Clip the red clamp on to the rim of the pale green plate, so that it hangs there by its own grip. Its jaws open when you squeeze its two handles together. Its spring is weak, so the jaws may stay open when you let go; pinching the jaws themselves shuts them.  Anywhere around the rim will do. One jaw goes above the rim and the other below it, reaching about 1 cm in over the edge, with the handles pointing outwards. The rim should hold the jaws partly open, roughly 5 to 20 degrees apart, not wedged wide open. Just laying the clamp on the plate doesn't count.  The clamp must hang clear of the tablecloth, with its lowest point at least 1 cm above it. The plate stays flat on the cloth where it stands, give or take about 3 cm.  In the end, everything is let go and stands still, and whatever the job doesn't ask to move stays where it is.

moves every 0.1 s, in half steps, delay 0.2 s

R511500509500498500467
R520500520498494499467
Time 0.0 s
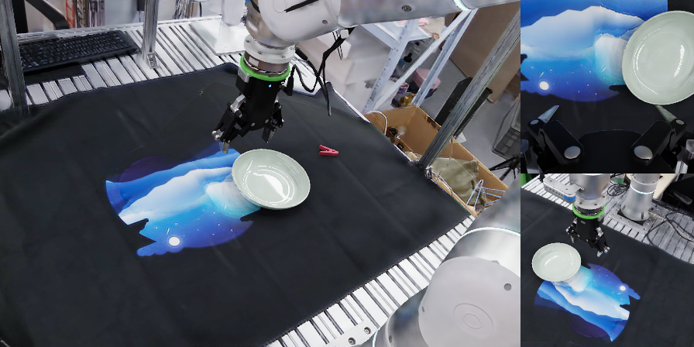C544 R527654421503600497416501446093e590501337

R548500545499488497468
R568502568498484495486
R587504585498482495500
R594506595496482494500
R599506597496482494500
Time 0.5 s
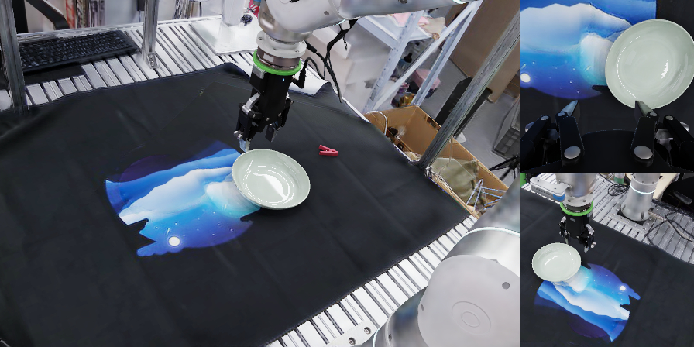C544 R536655429505600496425501434060e588502340

R598508599497480492500
R599510597499478493500
R597514596496476494500
R599518592496476494500
R600520595497476492500
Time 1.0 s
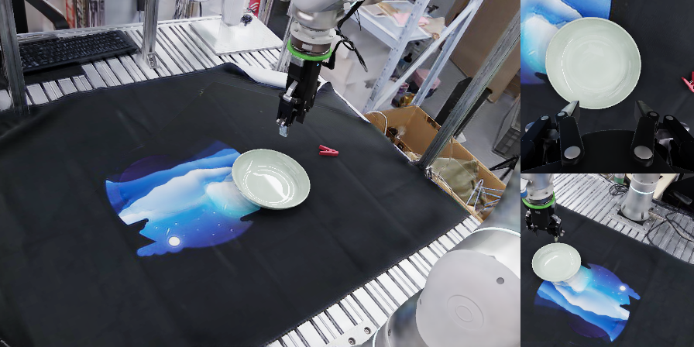C544 R557656451511599495444502418060e584506351

R597526592497476492500
R595530591497474492500
R595538586497474492500
R594542584497472492500
R586554576495472491500
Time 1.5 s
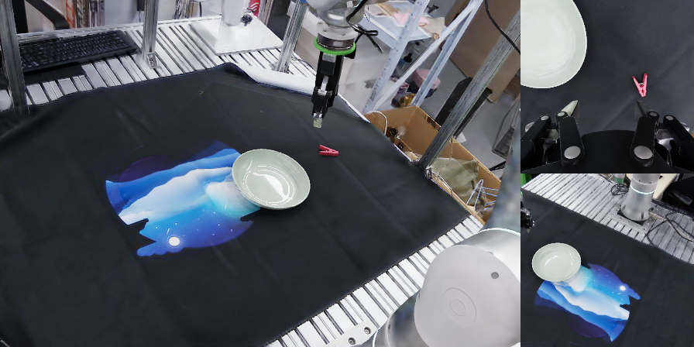C544 R579661472518598496469502405060e580512366

R579564568495474491500
R558568548496480494500
R542568528496486494500
R524552511497492497500
R512538503
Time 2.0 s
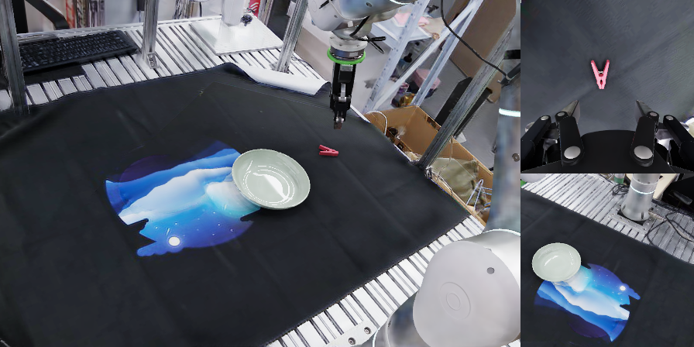C544 R595674488525597499492501400060e579522380

R506518501
R503508497
hold
hold
hold
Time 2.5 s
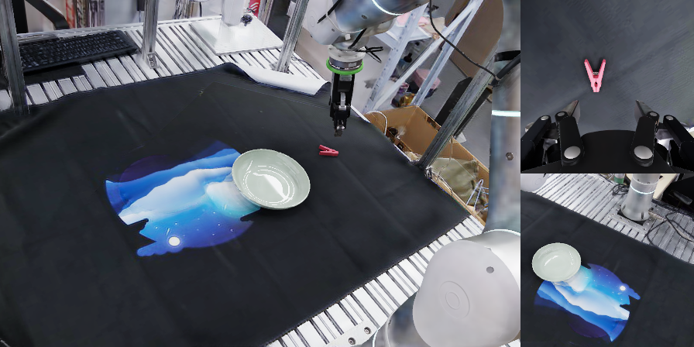C544 R597680489526597499495500400060e577525384

R500498496499500493500
R500496491499500487500
R493502486497500472500
R492508479496500459500
R485524485494496454500
R481534489495494452500
R486550496496496461500
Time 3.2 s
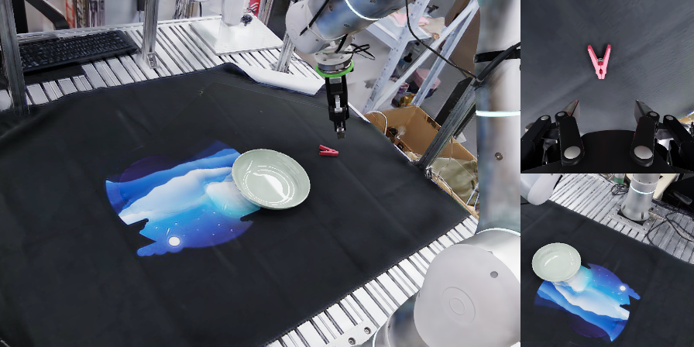C544 R599679486546589497491501400060e568529385

R488562497496496470500
R496558500498498484500
R499554502498498495500
R501536503
R503522503
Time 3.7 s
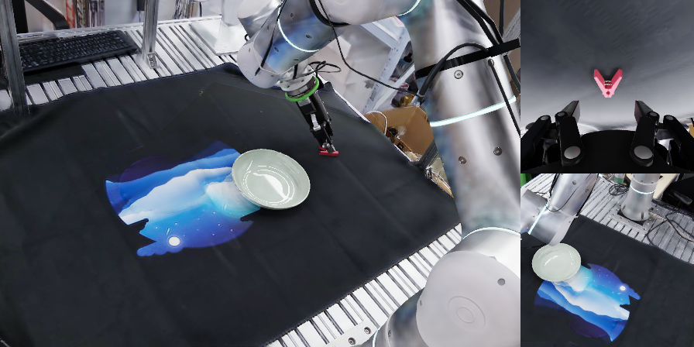C544 R597691484566575495494500400060e551543391

R502510501
R501504503
hold
hold
R499502502
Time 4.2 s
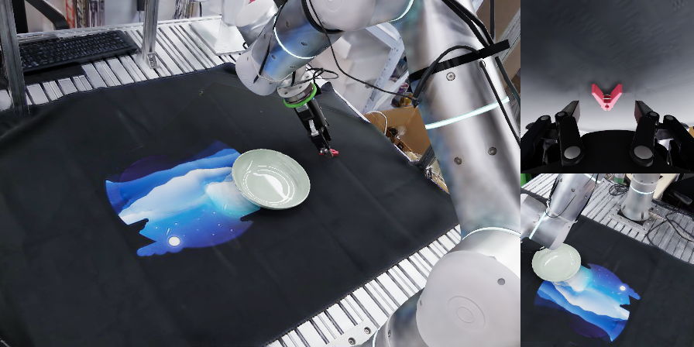C544 R597695485567574495494499400060e550546392

R499504502
R499506502
R500506500
R500508500
R500508500
R500508500
R500506500
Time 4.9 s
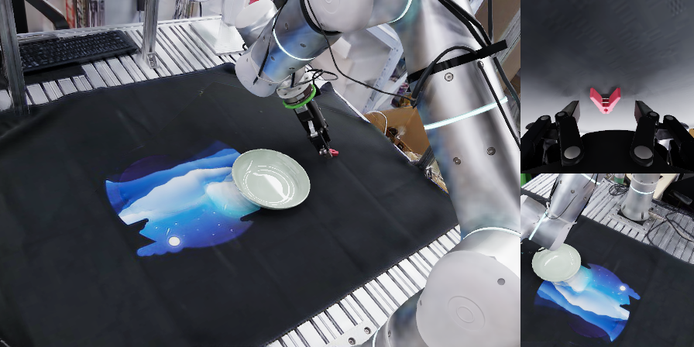C544 R597696485566575495494500400060e550547393

R500504500
R498504499
R498506499
R498508499
R498508499
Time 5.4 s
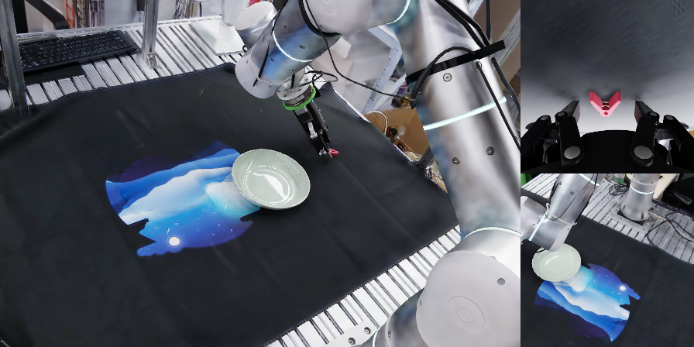C544 R597697485567575495493500400060e550548393

R500508500
R500508500
R500500500
R500500500
hold
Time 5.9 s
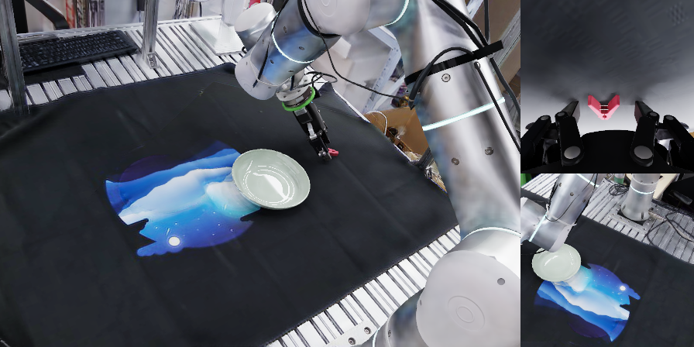C544 R597698485566575496493500400060e550548393

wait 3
R497496497
R496490494
R495490496500500500460
R496492498501500498460
R496498498501500498460
R496498500500498500460
R497498501500498500475
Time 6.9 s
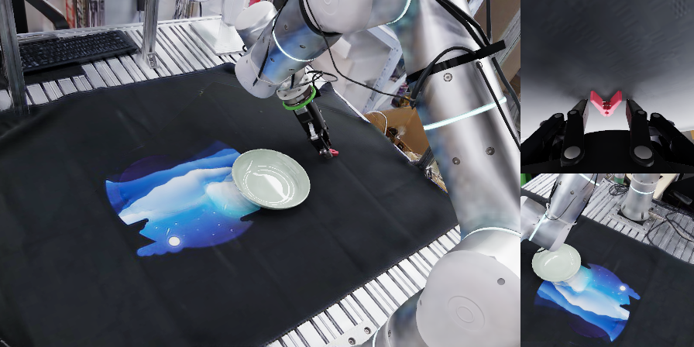C544 R597697485567574495493500400033e550548393

R500498500500500500483
R499498502500500500484
R497498501500500500484
R497500501500500500484
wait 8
R498484499
R496470500
R480446500497504516490
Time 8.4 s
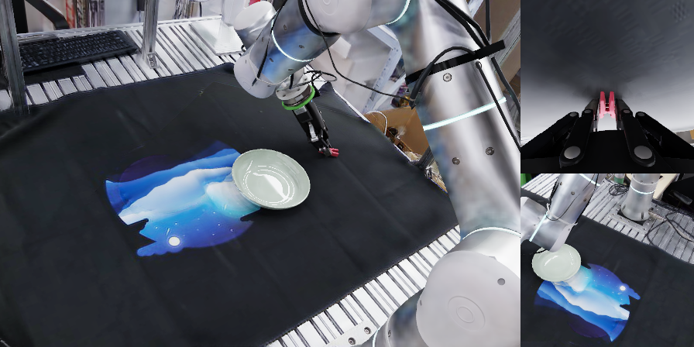C544 R597696484567574495493499400016e551547393

R469430501492510532490
R460422511490518546490
R455424522492520553490
R453436523492522553490
R452444520492522553490
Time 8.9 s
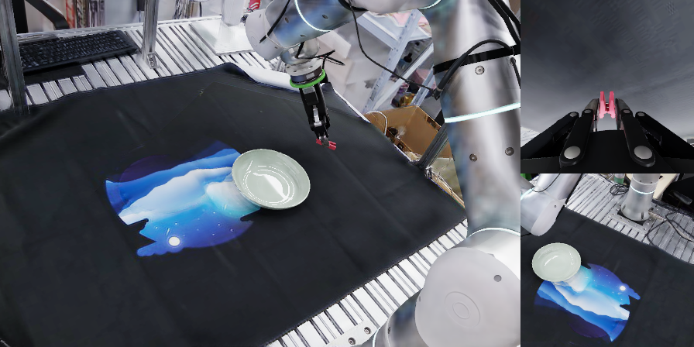C544 R590686481548586483488487402016e561539392

R450456519489522554490
R455462517489522554490
R458472521490522552490
R463480514488522552490
R463490510485522553490
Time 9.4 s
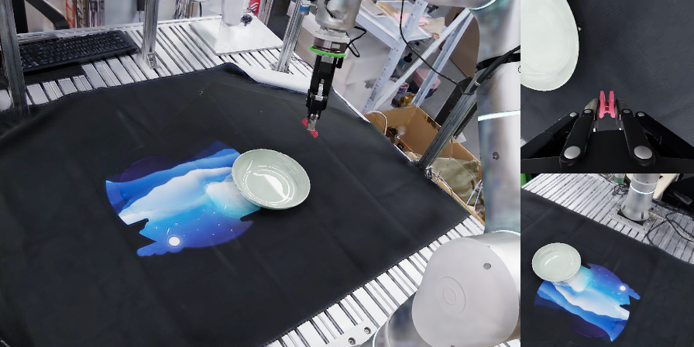C544 R575676480501594467482468407016e582537397

R465496509485522553490
R468504508485522553490
R469510501483520552490
R473522497484520550490
R475530493485520548490
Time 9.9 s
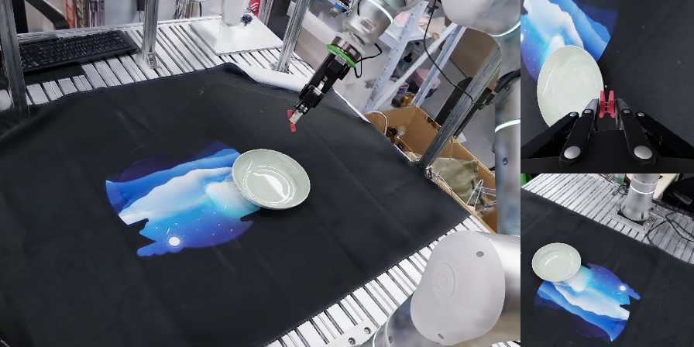C544 R561673479454578458488448416016e601548405

R484534486486516540490
R491538485488514532490
R496532489492508518490
R500528491496504509490
R499512497
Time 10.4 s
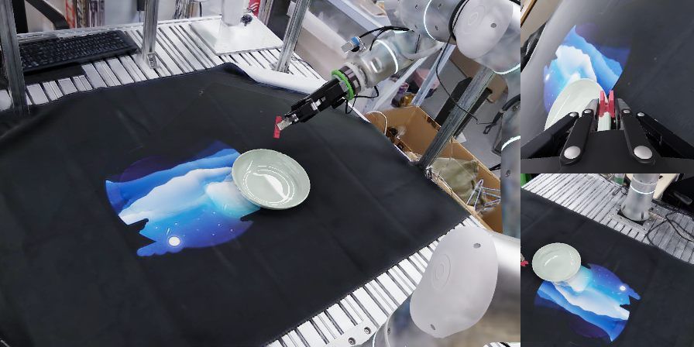C544 R554679476426553459497437423016e617563410

hold
hold
hold
R501502498
R502504496
R500508491
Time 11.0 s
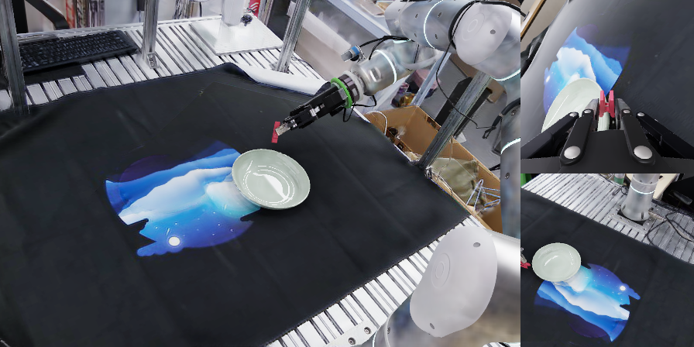C544 R554681476425551459499436423016e619566411

R499512488
R498514484
R498516484
R501516483
R501516483
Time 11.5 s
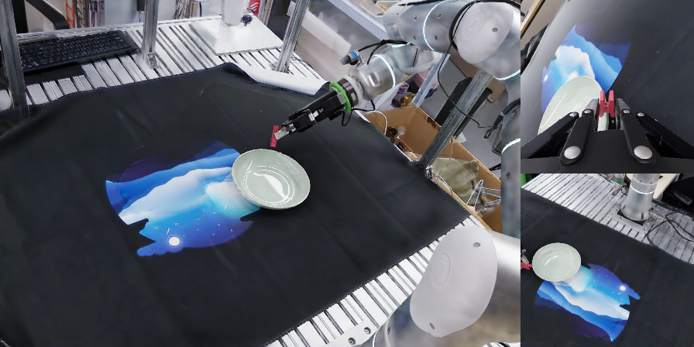C544 R553684474424551459499436423016e619565410

R502514486
R503514488
R504510491
R503508493
R504504495
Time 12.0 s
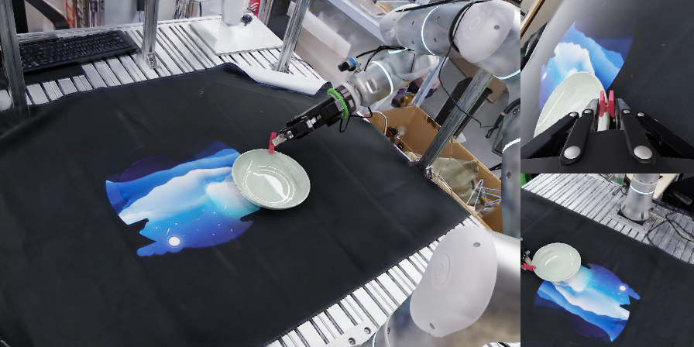C544 R552687471424551459499436423016e619565410

R505502498
R506502501
R506502501
R506502501
R504502500
hold
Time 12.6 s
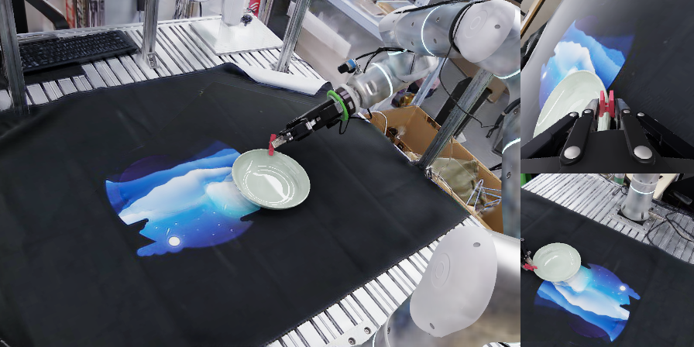C544 R553688470424551459499436423016e619564410

hold
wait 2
R500500500500500500514
R500500500500500500511
R500500500500500500511
hold
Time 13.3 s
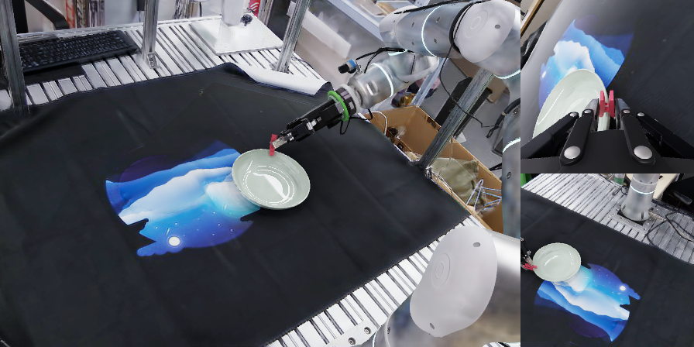C544 R553688470424551459499436423020e619564410

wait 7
R501502498
R500506496
R500514491
R500520485
R502524481
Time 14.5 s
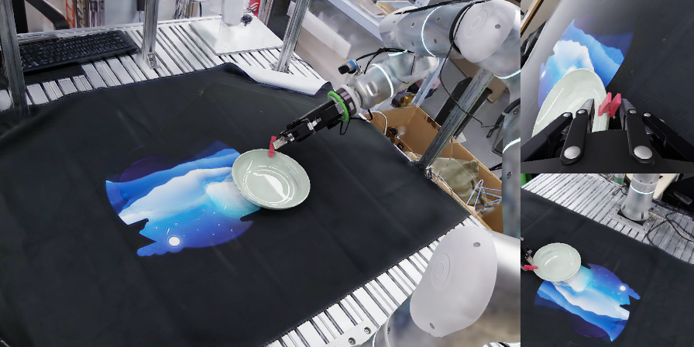C544 R553689470424551459498436423027e619564410

R501526478
R501522478
R501520478
R500514485
R500508491
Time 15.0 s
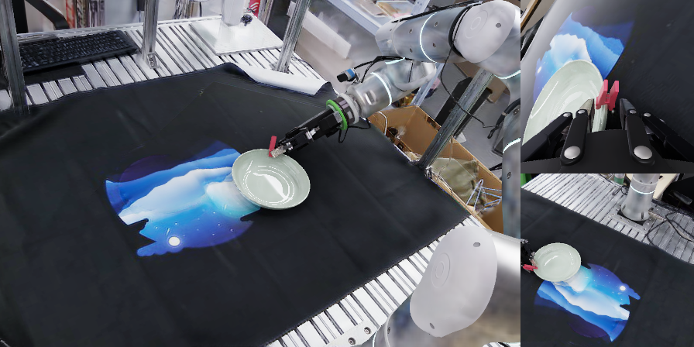C544 R553693466424551459499436423027e619564410

R500504496
R500502496
R499502497498500499483
R499502497498500499483
R501502498500500500485
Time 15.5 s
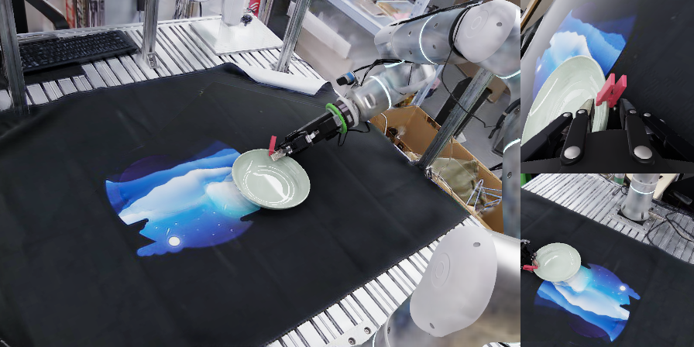C544 R553694465424551459498436423026e619564410

hold
hold
hold
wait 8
R498502499500500500509
R498502499500500500509
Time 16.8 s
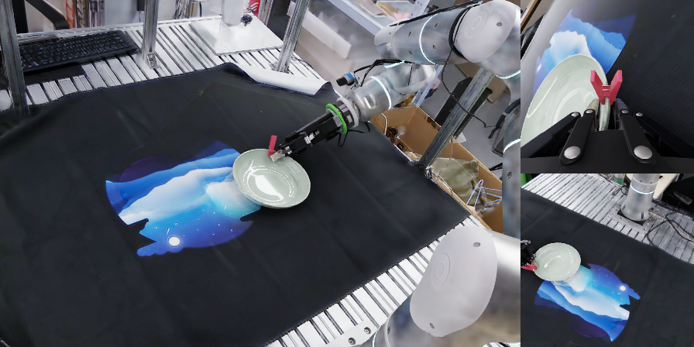C544 R554695465424551459498436423013e619564410

R498500499500500500509
hold
hold
hold
hold
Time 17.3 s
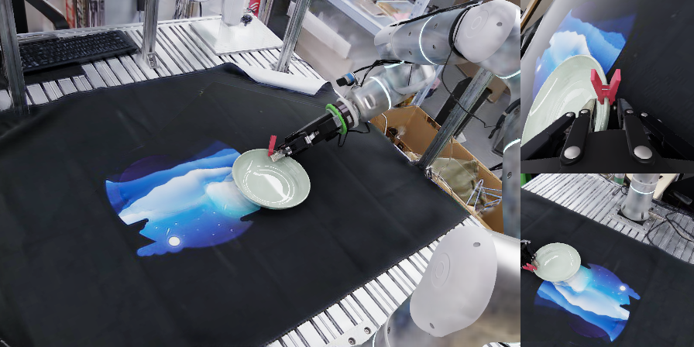C544 R553695464424551459498436423022e619564410

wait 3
R504500502
R505498502
R508496506500500500508
R509494509500500500508
R517490512500500500507
R522488514
R530482520501502498506
R536476523501502498506
R543464526503502499520
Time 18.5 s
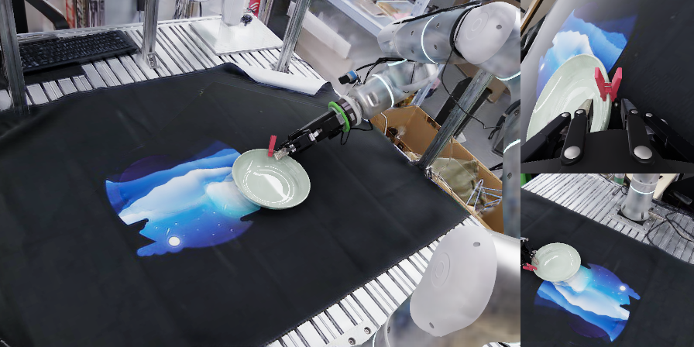C544 R556693465425551458499435424030e620565410

R545454531503502499514
R543444530502502501523
R539436531502502501511
R531438525503502499510
R521440522
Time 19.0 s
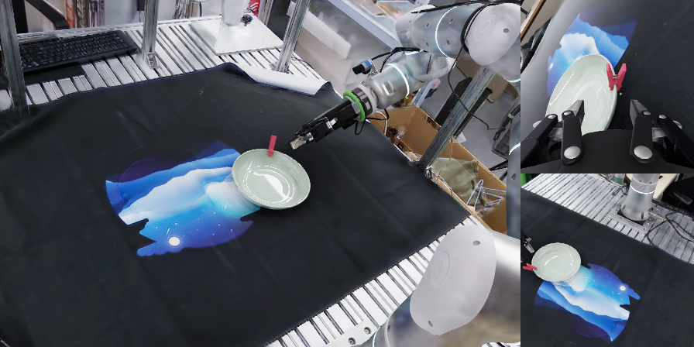C544 R564684469425550458498434424055e623564408

R511448514
R506460511
R504474506
R502484505
R501490503
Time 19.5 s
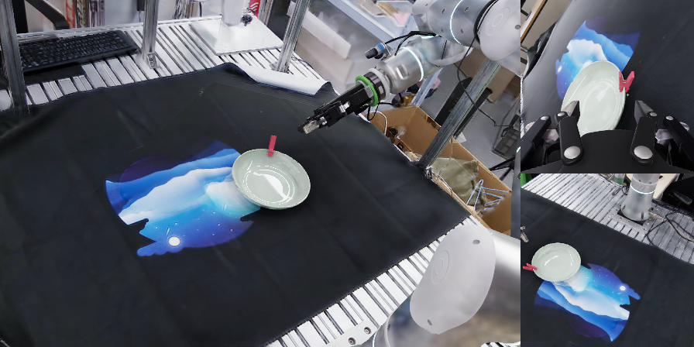C544 R568673472425551459498435424060e625560406

R501494503
R501494503
R501496503
R501496503
R501496503
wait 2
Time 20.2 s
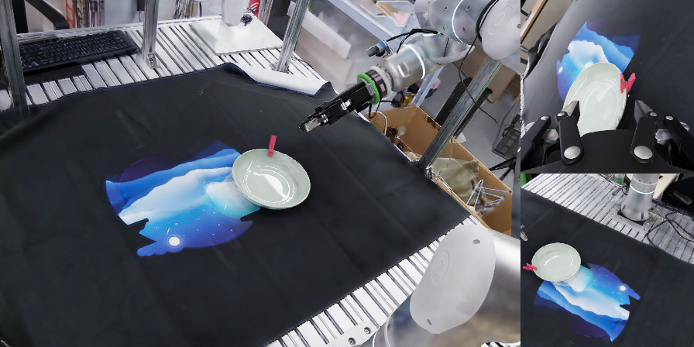C544 R568672472425551459498435424060e625560406

hold
hold
hold
hold
hold
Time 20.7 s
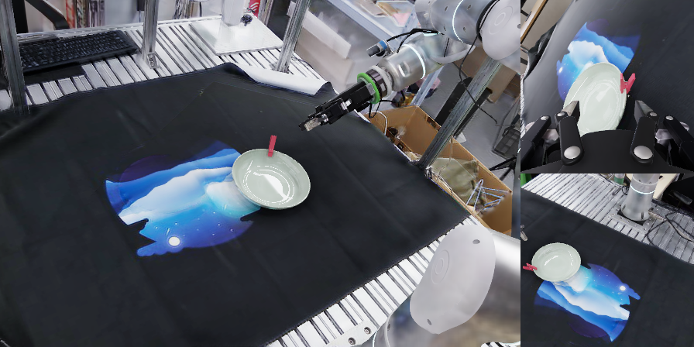C544 R568672472425551459498436424060e625560406

hold
hold
hold
hold
hold
